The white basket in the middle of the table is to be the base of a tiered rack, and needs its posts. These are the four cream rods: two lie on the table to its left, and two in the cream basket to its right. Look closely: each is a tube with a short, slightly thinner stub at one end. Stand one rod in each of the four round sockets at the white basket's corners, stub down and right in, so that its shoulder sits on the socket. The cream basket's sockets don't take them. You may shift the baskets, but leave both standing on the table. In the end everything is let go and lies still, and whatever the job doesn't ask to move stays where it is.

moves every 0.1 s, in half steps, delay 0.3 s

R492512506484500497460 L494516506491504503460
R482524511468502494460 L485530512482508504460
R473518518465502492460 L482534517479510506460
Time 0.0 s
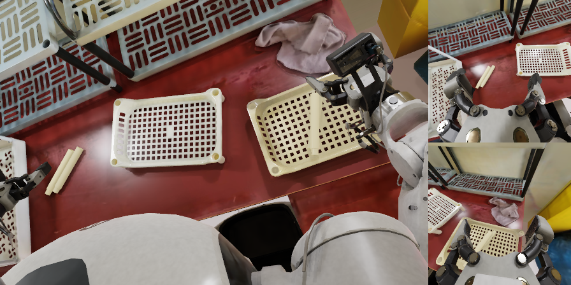C569 R508667326450529582586500552121e531647196 L345659281501558581600500499120e381646166

R470516520465502492460 L483532520481510506460
R471512522467504491460 L484532518479512506460
R471512522467506491466 L484532518479512506466e428484526
R470508521467506491481 L482532517479510506481e425476523
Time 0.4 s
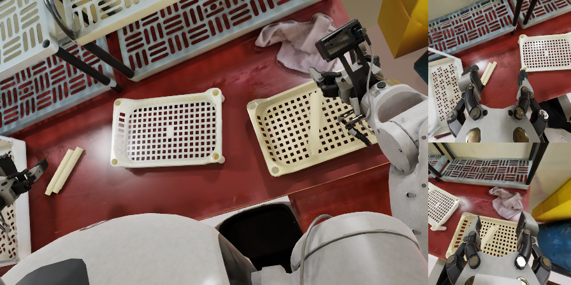C569 R505673327455550574587509548071e534649203 L342665283503568573600503494070e372646170

R471508524467506491493 L483534513479510506493
R475504525467508491500 L483532513479510506500
R477502526468508489500e528492611 L483532513479510506500e435468531
R479496525468508487500e539478616 L484530511479510506500e427460528
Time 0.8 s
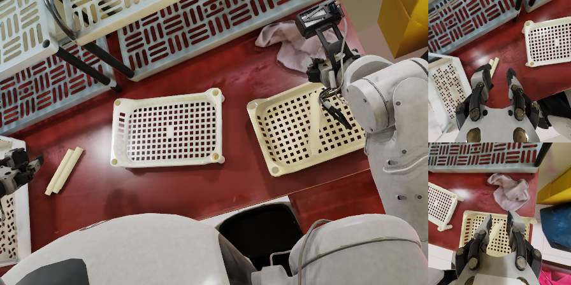C569 R500677330462571559591515540031e537653219 L338672286505578562599505486030e359643176

R485498520467506485500 L480532508477510507500
R485494518468506483500 L481532506477510507500
R495494515467506478500e594370641 L480530508479510506500e449462538
R505492510468504477500 L481528506479510506500e446454537
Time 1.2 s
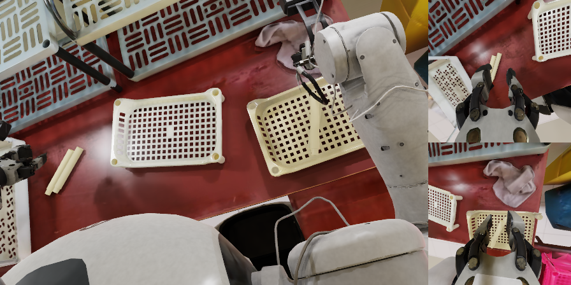C569 R495679334472587541594517529030e542650242 L335679288506587549597506478030e347638182

R509488511469504479500 L477530501478510509500
R508490503469504479500 L481530500478510508500
R511490497470504477500 L481530500478510508500e473474544
R515492488470504477500 L481528500478508508500e471468543
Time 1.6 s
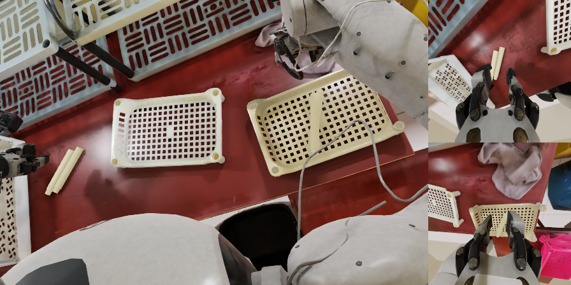C569 R492679334484597517597513521030e556629267 L331685289505594534595506470030e338631190

R516496482472504476500 L476528496478508508500
R516510465470502475500 L480530496479510506500
R514518452470502477500 L483530494479510506500
R513528448479504482500 L487526496483508507500e487478538
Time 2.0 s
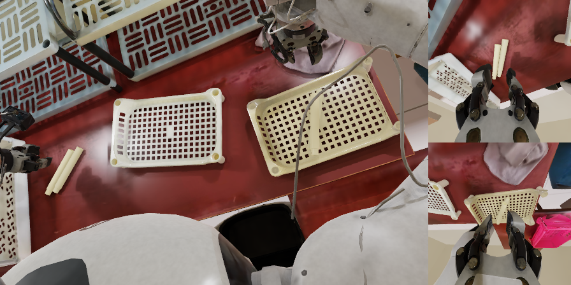C569 R494679330498600493599503516030e553609284 L327692288502598518593505463030e334627199

R512536447487504487500 L491522497485506506500e483472532
R508540437487504489500e494496504 L485518495485506508500
R506530456490502492500e494488506 L492512497491504503500
R508526471501506498500 L496512499493502502500
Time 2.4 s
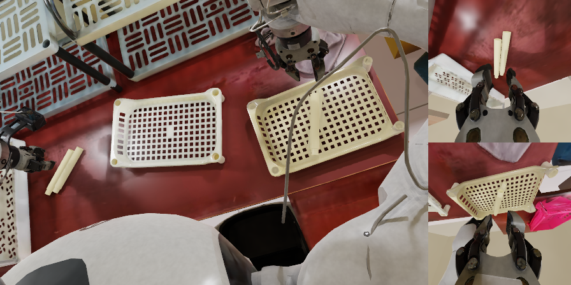C569 R496683320511596475599493514030e548599291 L324698287499600505590503457030e333626207

R503528472507510504500 L495516496491502503500e490480522
R507532460503510505500 L497516497491504503500e487474525
R505526468501508504500e520500486 L491510497492504506500
R504520476501506503500e513494492 L494508498495502503500
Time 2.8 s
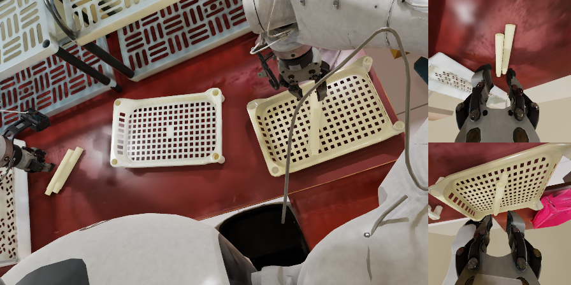C569 R497690312512595471599490510030e548599290 L323701286496600497589502454030e333625211

R506512487 L498506499496502501500
R503510491505506504500 L496510499493502502500e494482519
R501514490508510507500 L498514499492502504500e492478525
R501514490506510506500 L494512498492504506500
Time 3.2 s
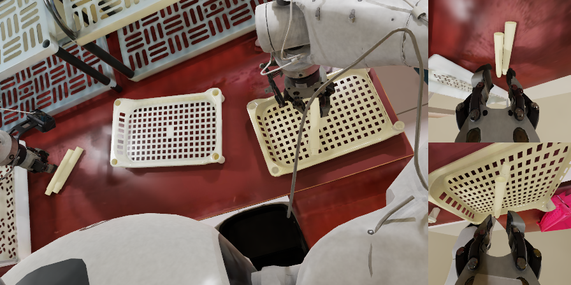C569 R498695307508596473600493505030e553601286 L322703285494600492588501452030e331621215

R501512490504508506500 L496510499495502503500
R503512492504506506500 L500512500495502503500
R503512492506506506500e515496486 L498512499493502502500e499488521
R501508492505506504500e512494489 L500510500493502502500e497482522
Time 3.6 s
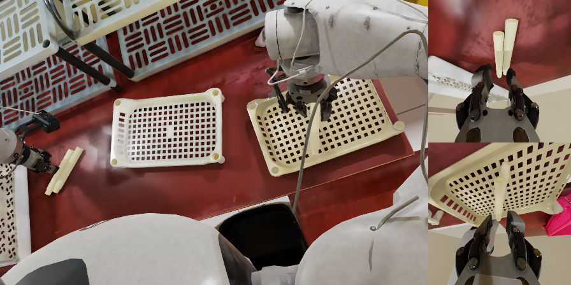C569 R497697306502597478600497498030e557602283 L321706285492599487587501451030e331619219

R504502495 L494502500
hold
hold
hold
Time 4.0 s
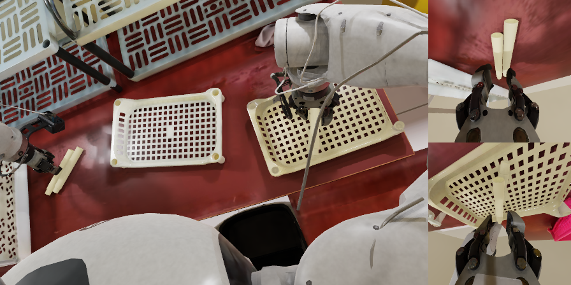C569 R498699305499598481600500494030e559602281 L321708284490598483586500450030e332618222

R500506500 L494508504
R500510500 L487516506503498499500
R500512500 L491520503
R498512499502500501500 L496520499
R498524499 L503528499e505498516
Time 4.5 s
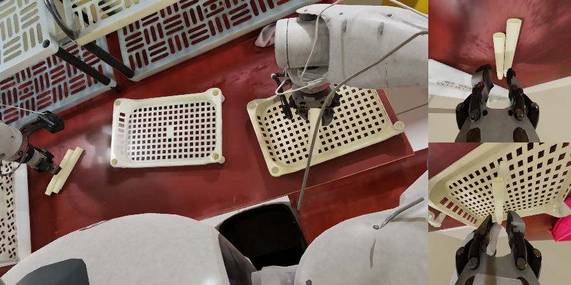C569 R498700305499598481600500494030e559603281 L320709285491598484587500450030e332618223

R499534497 L503538497e508500520
R499530497 L496528499
R498520499 L498520499
R498510499500500500470e493494508 L500508500499500502470
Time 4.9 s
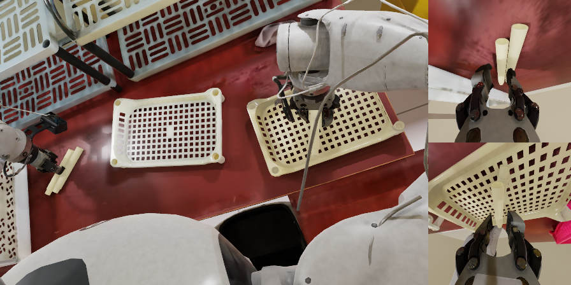C569 R498703305499598482600500494030e558604281 L320714285491598485587500451030e333619224

R498504499500500500470e496492507 L501502498497500501470
R501500504500498500483 L501502498498500499482
R499500504500498500483 L500502500500500500482
R499500502500500500483 L500502500500500500482
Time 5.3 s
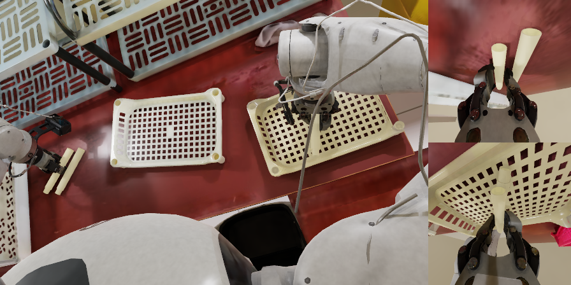C569 R498707304499598481600500493019e557605282 L319717285491598484587500451019e334619226

R499456502 L501470498
R499412502 L501440498
R490416511513490511490 L501426511513506494490
R484444516525482519490 L506428519525510487490
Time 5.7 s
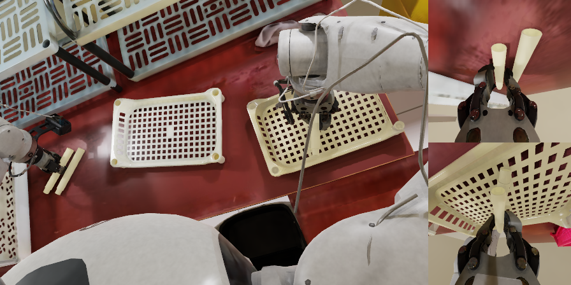C569 R498706304499598481600500494019e558604282 L320716285491598484587500451019e333619225

R477464513527480520490 L513440523528508484490e464454450
R467470516527480520490 L523454527527506484490e474462459
R458474520527478520490 L529460533527506484490
R455478521529480520490 L535464535529504482490
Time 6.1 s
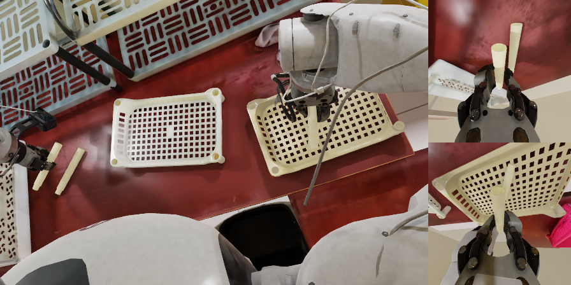C569 R496692306492599491600508503019e563598277 L321703287497600495585500448019e328613218

R451480521530480518490 L538470536527504482490
R452484518528480518490 L541474535527504484490
R447484518528480518490 L544474538527502482490
R448486516526482517490 L545474536527502482490
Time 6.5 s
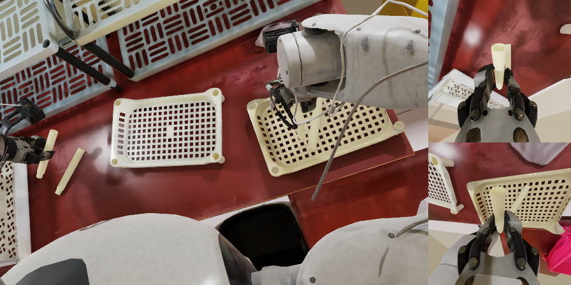C569 R486686312476596513595520523019e567597273 L329695296511598517583500444019e324607211

R444486515526480517490 L546476539527502482490
R444488517528480518490 L547476537525502483490
R442488514528480518490 L549476537525502483490
R446488511528482518490 L549476537527502482490
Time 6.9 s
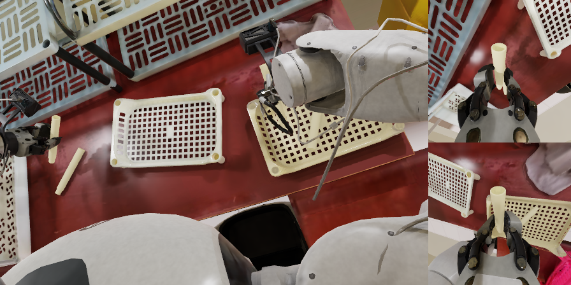C569 R474682317461588529588526541018e567598272 L339689304525590537582501443019e323606207

R444488511528482518490 L549478536527502482490
R444490509526480517490 L549478536525502481490e509524492
R447490512526480517490e490526505 L551478536525500481490e511530493
R449490514528482518490e490528505 L552478534526500479490
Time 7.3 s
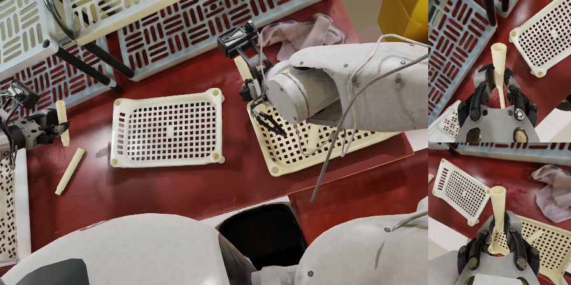C569 R464679321447575539579526556018e566600273 L348684312535579551581501442019e323608205

R450492511528482518490 L549480531526500479490
R451494509526482517490 L547480530525500481490
R454496510526482517490 L545484528525500481490
R461500508525482515490 L542488525523498482490
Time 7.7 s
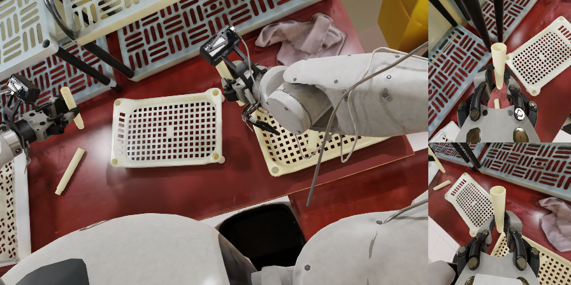C569 R451675324430555546564521574018e563605275 L359678320547559566581501442019e325613205

R478506503516490510490 L525496515515498488490
R482508502514490509490 L521498511514500490490
R478508501516488510490 L521498513516498489490
R482510502516490508490 L521502511515498488490
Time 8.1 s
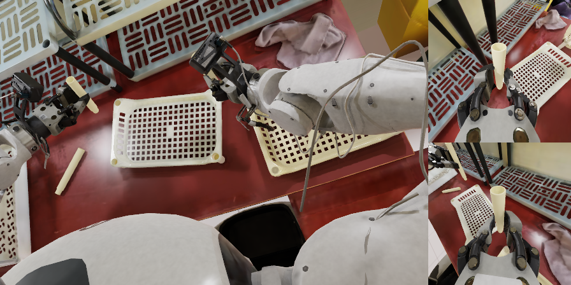C569 R444673326420540546555514583018e560608278 L367676325552543574582501442019e328618205

R488510498509492505490 L513504506509498492490
R492514499507494504490 L507508504506498494490
R494514500509494505490 L505510504508498494490
R495518496509494505490 L505514504508498494490
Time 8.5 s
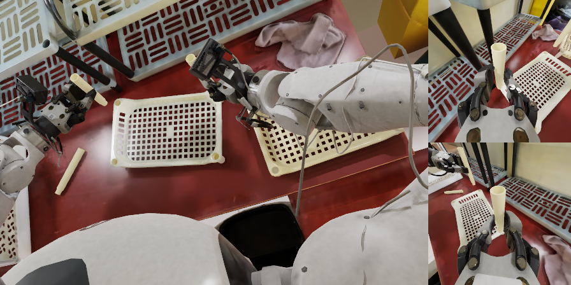C569 R440673327415529544548508587018e557611279 L371675327554531578582501443019e330622206

R494518498509494503490 L506514502506498494490
R494518498508492503490 L506512502506498494490
R494516498509492505490 L504512501508498494490
R498512499505496504490e495516496 L502510501506500496490
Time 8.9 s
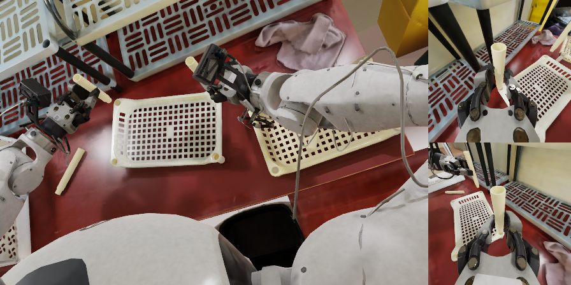C569 R438675327412522542543503590018e555614280 L373677328554523581583501444019e332625207

R499510496e500512494 L500508500
R501504498
R503504499
R503504499
